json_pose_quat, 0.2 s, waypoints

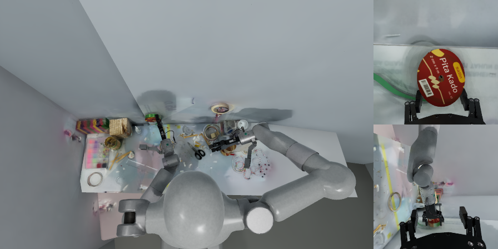R 284 -115 276, -23 94 -25, 3 26 97, 71. L 486 177 173, 96 29 -3, 0 9 100, 64. Camera 71 14 1275, 32 0 -95, -3 -100 -1
{"right": {"position": [0.284, -0.115, 0.276], "rotation": [0.100, 0.060, -0.787, -0.605], "gripper": 0.071}, "left": {"position": [0.486, 0.177, 0.173], "rotation": [0.441, 0.403, 0.593, 0.540], "gripper": 0.064}}

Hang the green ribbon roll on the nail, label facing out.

{"right": {"position": [0.284, -0.114, 0.276], "rotation": [0.100, 0.060, -0.788, -0.605]}, "left": {"position": [0.487, 0.177, 0.175], "rotation": [0.442, 0.402, 0.593, 0.540], "gripper": 0.024}}
